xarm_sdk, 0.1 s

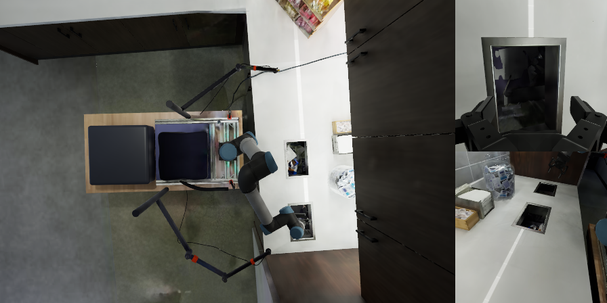R 490 -469 149, 33 1 -94, 94 5 33, 85. Camera -7 65 1994, 0 -3 -100, 100 -1 0
arm.set_servo_cartesian([489.8, -469.2, 148.5, 160.5, 0.2, 93.2])
arm.set_gripper_position(848)

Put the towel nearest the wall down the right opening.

arm.set_servo_cartesian([490.7, -469.6, 146.3, 160.4, 0.2, 93.2])
arm.set_gripper_position(850)
